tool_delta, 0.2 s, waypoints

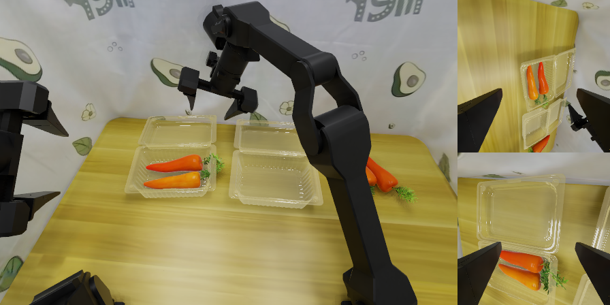R -49 406 478, -37 92 8, 93 37 2, 86. L -262 293 227, 11 85 51, 4 -52 85, 86. Camera 530, 0 76 64, 100 0 0

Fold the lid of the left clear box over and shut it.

R505503498501501508500 L501500500500500500501
